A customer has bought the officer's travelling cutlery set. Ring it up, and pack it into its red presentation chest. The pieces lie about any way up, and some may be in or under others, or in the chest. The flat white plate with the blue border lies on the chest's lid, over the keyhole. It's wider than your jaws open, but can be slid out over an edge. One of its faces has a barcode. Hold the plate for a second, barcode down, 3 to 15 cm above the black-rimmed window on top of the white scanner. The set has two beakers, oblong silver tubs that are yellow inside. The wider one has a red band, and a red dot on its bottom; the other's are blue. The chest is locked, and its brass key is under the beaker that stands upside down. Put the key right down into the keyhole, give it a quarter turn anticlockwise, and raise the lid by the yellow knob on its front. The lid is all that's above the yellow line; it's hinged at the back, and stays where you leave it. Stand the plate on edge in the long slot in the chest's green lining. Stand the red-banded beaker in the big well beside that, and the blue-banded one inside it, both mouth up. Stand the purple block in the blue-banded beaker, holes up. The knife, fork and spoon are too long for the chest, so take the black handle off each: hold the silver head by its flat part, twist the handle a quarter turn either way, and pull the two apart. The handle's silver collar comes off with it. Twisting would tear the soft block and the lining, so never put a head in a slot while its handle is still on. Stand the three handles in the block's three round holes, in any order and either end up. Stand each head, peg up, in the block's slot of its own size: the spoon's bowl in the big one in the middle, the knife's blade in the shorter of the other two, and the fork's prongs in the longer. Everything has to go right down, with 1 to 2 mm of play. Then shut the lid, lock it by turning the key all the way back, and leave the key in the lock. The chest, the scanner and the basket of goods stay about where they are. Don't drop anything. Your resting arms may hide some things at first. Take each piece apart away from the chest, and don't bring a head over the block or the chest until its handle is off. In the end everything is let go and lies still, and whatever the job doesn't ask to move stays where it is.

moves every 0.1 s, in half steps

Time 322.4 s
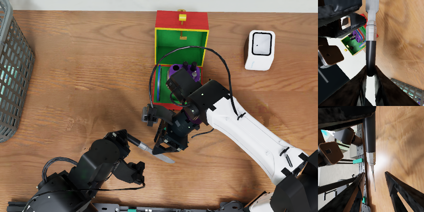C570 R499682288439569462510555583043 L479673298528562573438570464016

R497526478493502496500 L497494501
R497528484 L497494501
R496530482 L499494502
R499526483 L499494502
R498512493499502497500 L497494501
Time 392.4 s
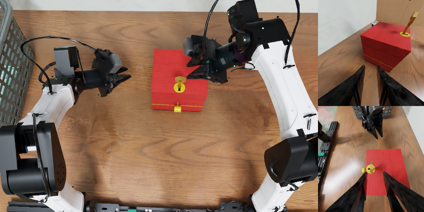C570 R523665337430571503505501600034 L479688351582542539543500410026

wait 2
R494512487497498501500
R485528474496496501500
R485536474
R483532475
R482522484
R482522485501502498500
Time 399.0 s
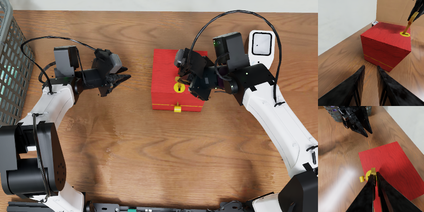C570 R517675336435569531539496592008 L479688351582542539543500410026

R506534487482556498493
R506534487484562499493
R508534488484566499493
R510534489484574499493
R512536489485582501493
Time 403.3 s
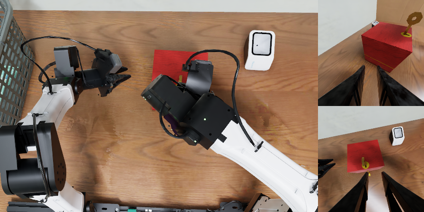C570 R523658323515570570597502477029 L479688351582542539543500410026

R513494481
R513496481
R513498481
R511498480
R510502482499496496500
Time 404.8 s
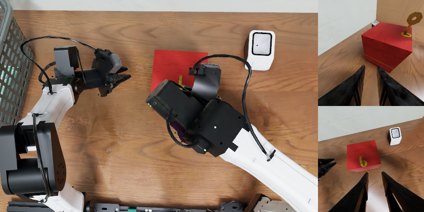C570 R526655320515570570597503476029 L479688351582542539543500410026

R502512494496494492500
R502512494498494493500
R502512494498494493500
R504512495496494492500
R504512495496494492500
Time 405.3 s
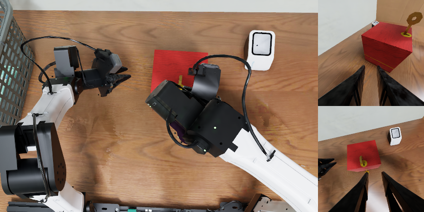C570 R525655320515570570597503477029 L479688351582542539543500410026

R504512495498494493500
R504512495498494493500
R504512495496494492500
R504512495496494492500
R504512495496494492500
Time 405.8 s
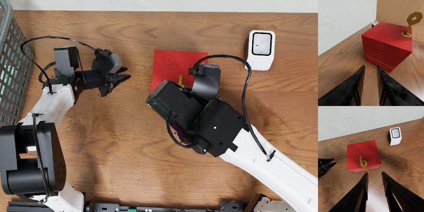C570 R525655320515570570597503477029 L479688351582542539543500410026

R504512495496494492500
R503512497496494494500
R503512497497494495500
R504512495496494492500
R504512495496494492500
R504512495496494492500
R504512495496494494500
R504512495496494492500
R504512495496494492500
R504512495496494492500
R503512497497494495500
R503512497496494494500
R504512495496496494500
R503514497497496495500
R501512496497496495500
done
